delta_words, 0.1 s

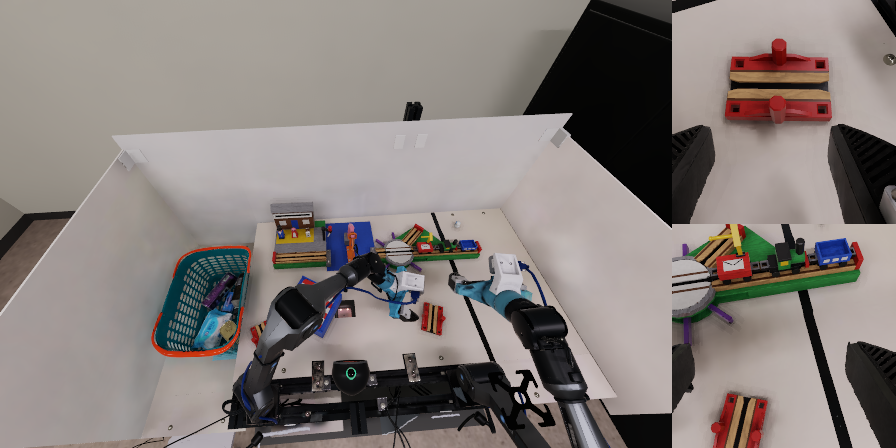R 372 639 309, 7 70 71, 99 0 -10, 89. L 242 795 298, 68 70 -21, -30 0 -95, 65. Camera 866, -1 79 62, 100 1 0

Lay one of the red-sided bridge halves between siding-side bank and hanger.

R right 0 tipaway 0 open 1 L right 15 down 18 near 6 tipaway 0 close 27
